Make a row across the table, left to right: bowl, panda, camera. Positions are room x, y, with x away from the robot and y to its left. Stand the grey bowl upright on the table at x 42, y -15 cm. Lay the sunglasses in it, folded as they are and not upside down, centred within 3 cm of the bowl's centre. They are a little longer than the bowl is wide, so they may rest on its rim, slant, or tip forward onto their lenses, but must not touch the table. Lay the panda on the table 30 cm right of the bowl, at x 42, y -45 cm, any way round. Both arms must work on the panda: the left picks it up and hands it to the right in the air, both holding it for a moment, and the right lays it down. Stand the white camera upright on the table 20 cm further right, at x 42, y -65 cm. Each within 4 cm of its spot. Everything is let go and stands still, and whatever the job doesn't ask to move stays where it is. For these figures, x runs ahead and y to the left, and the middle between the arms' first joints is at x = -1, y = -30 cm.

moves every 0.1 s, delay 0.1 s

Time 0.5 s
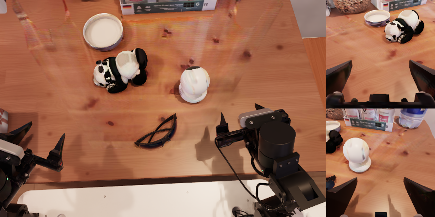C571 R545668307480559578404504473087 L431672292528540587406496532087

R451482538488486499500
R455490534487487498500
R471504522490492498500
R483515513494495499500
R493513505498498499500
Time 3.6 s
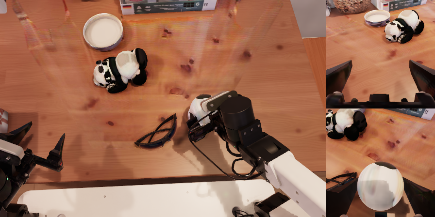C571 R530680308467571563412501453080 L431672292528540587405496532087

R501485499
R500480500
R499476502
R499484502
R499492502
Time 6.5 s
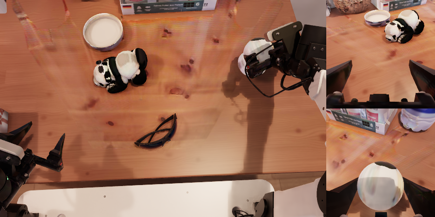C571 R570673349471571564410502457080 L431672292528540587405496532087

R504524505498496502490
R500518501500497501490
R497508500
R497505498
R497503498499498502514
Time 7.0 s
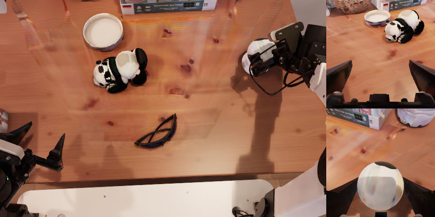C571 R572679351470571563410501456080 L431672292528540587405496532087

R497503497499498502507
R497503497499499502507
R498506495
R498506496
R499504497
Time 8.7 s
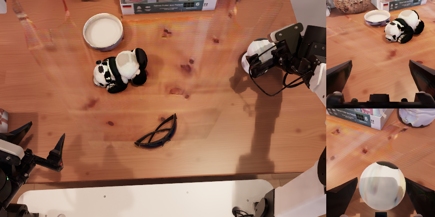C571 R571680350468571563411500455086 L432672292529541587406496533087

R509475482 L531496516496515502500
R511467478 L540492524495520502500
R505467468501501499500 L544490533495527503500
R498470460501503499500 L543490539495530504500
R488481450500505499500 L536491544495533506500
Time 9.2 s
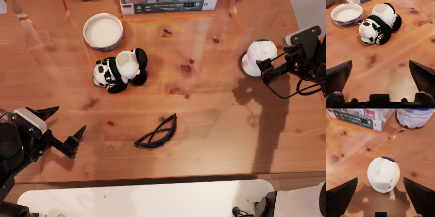C571 R574668339468571563410499456086 L447673302549554568419499559087

R483490446500508499500 L528494545495534507500
R479495444500510499500 L516498547494534508500
R480494445501511499500 L507501547493534509500
R483495450500510499500 L497505543494530509500
R485496455500510500500 L491509536495526507500
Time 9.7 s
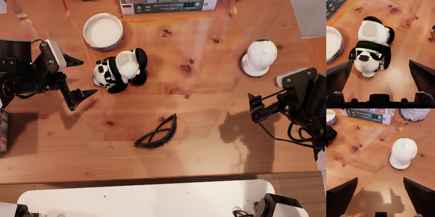C571 R564664312475571566406500465086 L454670329567566534456498590087

R490497467500508500500 L495515519496517504500
R495497477500507499500 L502519505497510501500
R500497490501505499500 L505512498497505499500
R502497497501503499500 L504505498498503499500
R503497501 L503500498
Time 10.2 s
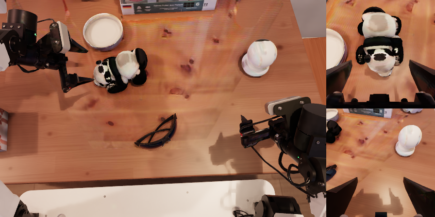C571 R560664299480572567404499472086 L453675337567572518474499597087

R503496502 L502501497498501498500
R503496503502501499500 L502501497498501498500
R503495503503501499500 L502501497498501498500
R503496503503501499500 L501501497
R502497502
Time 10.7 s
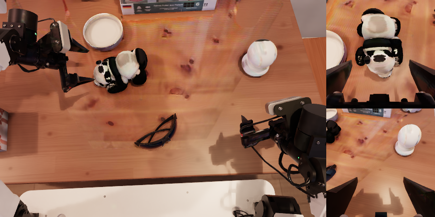C571 R560663299481571568404500473086 L453675337568571517476500597087

R501499501
hold
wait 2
L504508501
L508516502
L512525504
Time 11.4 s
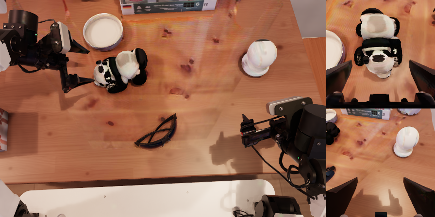C571 R560663300481571568404500473086 L454677337569571517476501597087

L515528505
L513526506
L511522506
L507517506
L506514504
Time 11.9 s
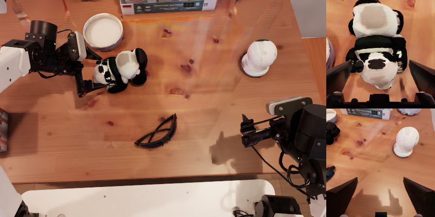C571 R560663300481571568404500473086 L460688338569570516477501597087

L503508503
L501504502
L499502501500499501460
L499502501500499501460
L499501501500499501460
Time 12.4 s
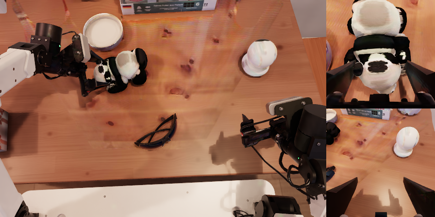C571 R560663300481571568404500473086 L461690339569570516476501597066

L500501500500500501460
L500501500500500501460
L500501500500500501460
L500500500500500500460
hold
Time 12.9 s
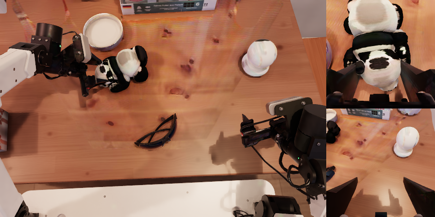C571 R560663300481571568404500473086 L461691339569571517476501597054

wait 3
R493498505498495500500 L501489500
R485497511497490499500 L502479500500501500490
R470496520496482498500 L522469499500511500490
R460494527495475498500 L542463498501520499490
R452492534495469497500 L557471493500528498490
R448492536495466497500 L559480489498530498490
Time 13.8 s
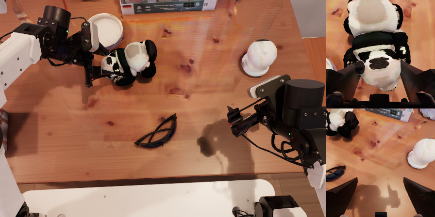C571 R546660310466576555416501446086 L473679341569572504495499600054

R446493534494465496500 L545487490498524498490
R446494532494465495500 L532490490498518498490
R447495531494465494500 L515493494498510498490
R448495530494464493500 L507495495498505498490
R452503525495468493500 L502495497499501497490
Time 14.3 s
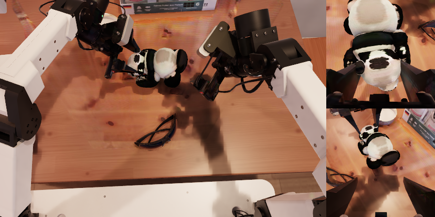C571 R523657326452583529451502413086 L487677339567573486519501598054

R456510519495472494500 L502495498500501497490
R469517509496483496500 L502495499500501497490
R480521502496491499500 L503493499500501497490
R492514498497497500500 L502495499
R496507500 L501497499
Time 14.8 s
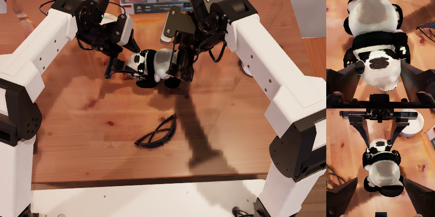C571 R507662334452587511479501402086 L487676339568571485520501598054

R498502498 L501498500
R498502498
R498502498
R499502498
R499502498
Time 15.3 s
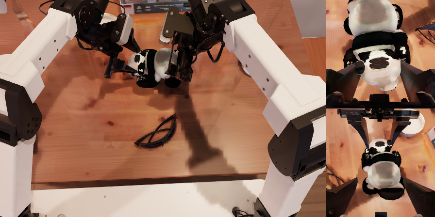C571 R507662334452587511479501402086 L487676339569571485521501598054

R500502498
hold
hold
hold
R499509503500496501500
R498516507500492502500
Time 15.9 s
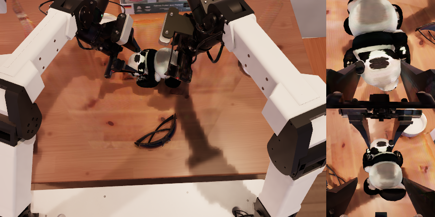C571 R507663333451587509480500402086 L487676339569571485521501598054

R492523508501492502500
R487525507502494502500
R486520505502497502500
R488516502
R493507500
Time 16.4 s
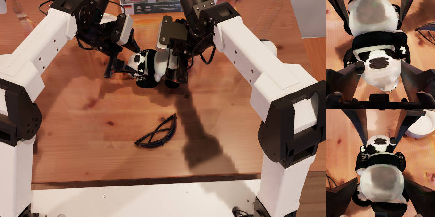C571 R503673336449586506489500401086 L487676339569571484521502598054

R496503500
R498500500499500500460
R498500500499500500460
R498500498499500501460
R498500498499500501460
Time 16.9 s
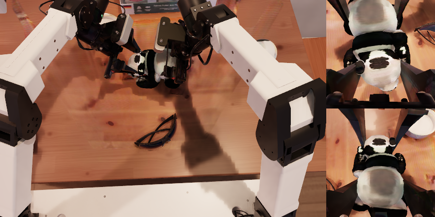C571 R502674337449586506489501401070 L487676338569571484521502598054

R498499498499500501460
R498499498499500501460
R498499498
R498499498
R498499498
R498499498
R498499498
R498499498
R498499498
R498499498
R498499498
R498499498
R498499498
R498499498
R498499498
R499500499
hold
L500500500500500500526
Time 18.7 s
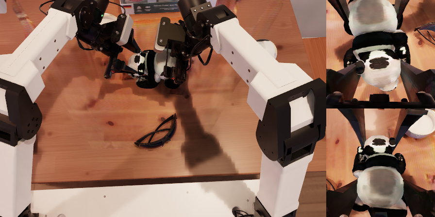C571 R502674337449586506489500401070 L487676338569571484521502598054

L500500500501500500526
L500500500500500500522
R501499504503499499490 L498501498499500500505
R502500505503500499490 L498501497
R502500505503500498490 L499501497
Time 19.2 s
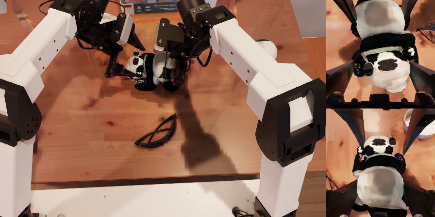C571 R501674335448585503489497401070 L487676339569571485520501598080

R503500505503500498490 L499501498
R503500505503500498490 L494493499
R503501505 L490485500
R504501504 L482473502
R506504501500501497490 L477465502
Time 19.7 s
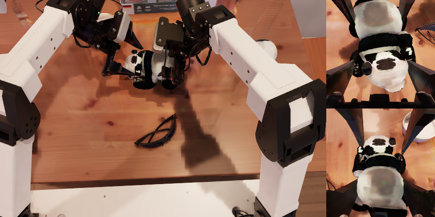C571 R500673336446584505490500401070 L485672340569571486520500598080

R513506502499504497490 L466472492498490500500
R519507505500507498490 L457485481496480501500
R532508511501512499490 L459492481499475501505
R540508515501515499490 L464496485502474501505
R547511518501517499490 L473502489500479502505
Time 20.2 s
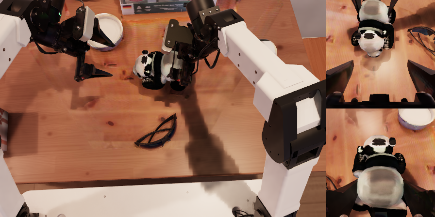C571 R511677338450586510479499402070 L468662332571570503494501600084

R549514518501518498490 L479503493500484502500
R534519513501513499490 L488503498500491501500
R519522509501508499490 L494502500500496501500
R505518505501503500490 L497501501
R503514504 L497502500
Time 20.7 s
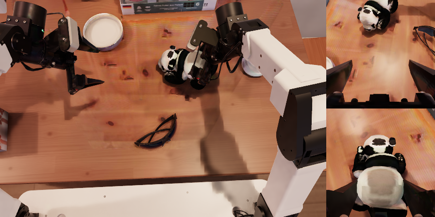C571 R524685342454587517463499407070 L463662330570570513481501598086

R502507504 L497502500
R502503504 L497502500
R502501503501502500517 L497501500
R502500502500502500517
R503500502500502500515
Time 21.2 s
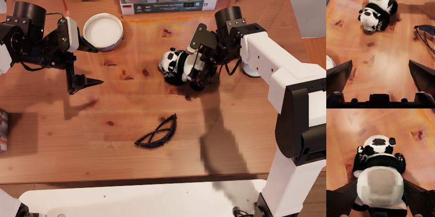C571 R524688342454587518463500407078 L463662330570570513481501598086

R502500502
hold
hold
hold
hold
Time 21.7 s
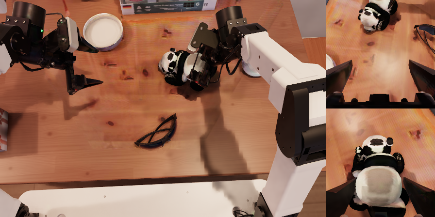C571 R525688343454587519461500408086 L463662330569571513480501598086

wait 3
R504491498 L501504509500497502495
R508482496 L501509517499494503495
R516469491500501500500 L501517534499489505486
R521461487500502501500 L501523544498485506488
R527466471501512504500 L501528555498481507479
R531474456503521507500 L501530559498479508485
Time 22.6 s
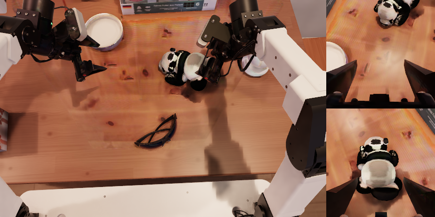C571 R531677340455587522457501410086 L462669342562576521466502594068

R533481449505529508500 L502532554498481507482
R533483452507533509500 L503532547497484506489
R535484452508535508500 L504528531498490503493
R536484452508535507500 L505524517499494502500
R534485455508533505500 L504513508
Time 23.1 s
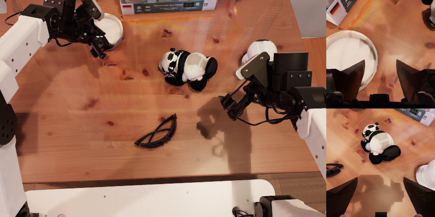C571 R550667313464577553418501443086 L462684362547583530444502583046

R532488458507530504500 L503505506
R524493467505523503500 L502501504
R518496475503517502500 L502501503
R510498487501509501500 L501502502
R505499495500504500500
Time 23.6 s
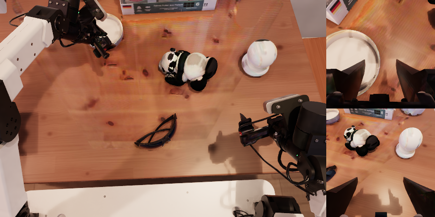C571 R560663299481571568404500473086 L463685363547583531444501583046

hold
hold
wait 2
L503509502
L505519504
L506524504
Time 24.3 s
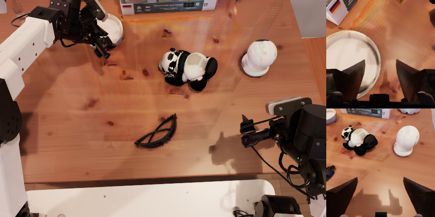C571 R560663299482571568404501474086 L464688364547582532444500583046

L505523503
L503514502
L500506500
L500501499500500500460
L500501499500500500460
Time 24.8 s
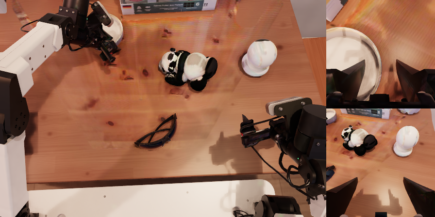C571 R561663299482571568403501474086 L466694365547582532444500583040

L500500499500500500468
L500500499499500500487
L500501497499501499494
L500501497499501499495
L501501497499501499495
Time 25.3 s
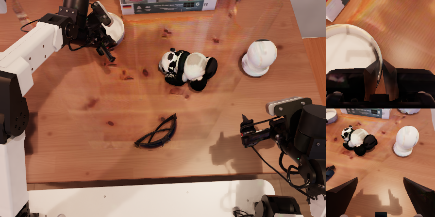C571 R561663299482571568403501474086 L465694365546582533444499583005

L501490497
L501479498
L501472499
L501468502
L501474506504500500496
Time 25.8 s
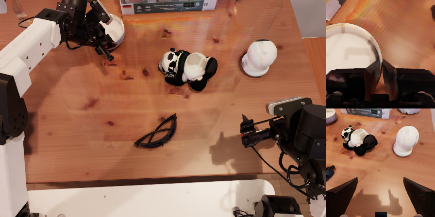C571 R561663299482571568403501474086 L465689363547584528444504583005

L501483506504500500496
L500491506503500500496
L500492506504500500496
L501492507504500500496
L500492507504500500496
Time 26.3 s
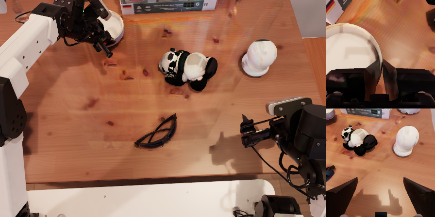C571 R561663299482571568403501474086 L465687363547584528444504583005

L500493506504500500496
L500495505
L500496503
hold
hold
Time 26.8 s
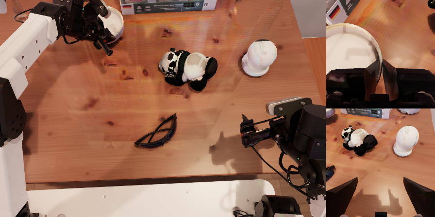C571 R561663299482571568403501474086 L466685365547583531444501583005

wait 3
L498501491500496500496
L496502482500492500496
L494503467500485499496
L492504458500480499496
L490504450500476499496
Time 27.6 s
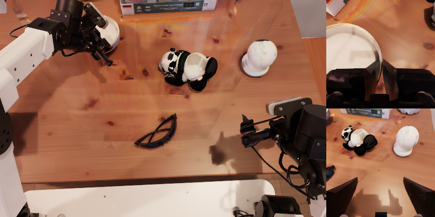C571 R561663299482571568403501474086 L463686354542583536435501576005

L489504448501473499496
L491512464502478499496
L494520481502485499496
L496520495502492500496
L497515500501496500496
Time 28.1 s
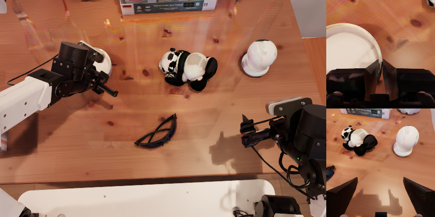C571 R561663299482571568403501474086 L461692334531583546416501554005

L498508504
L497506502
L497504500500498501532
L497504500500498501532
L497505499499498501523
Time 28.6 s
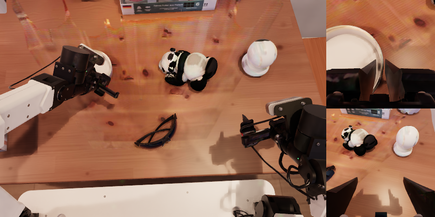C571 R561663299482571568403501474086 L461693336531582549416499554021

L497506497498498501505
L498505497
L498505497
L499504498
L499502499
